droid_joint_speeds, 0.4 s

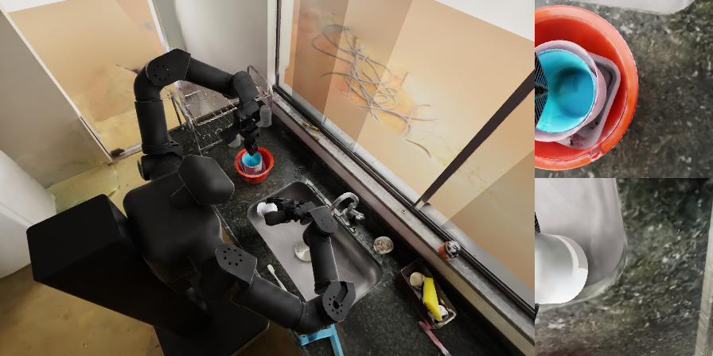R joints -60 -51 73 -113 5 -25 56, 314 12 151, -18 65 -74, 26 76 60, 56. L joints 13 155 10 -111 15 -45 -38, 369 229 287, 3 -1 -100, -18 98 -1, 0. Camera -12 -460 1181, 33 49 -81, 83 -56 0

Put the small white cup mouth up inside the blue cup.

[0.13, -0.58, -0.12, -0.18, -0.95, -0.29, -0.84, 0.83, 0.00, 0.00, 0.00, 0.00, 0.00, 0.00, 0.00, 1.00]
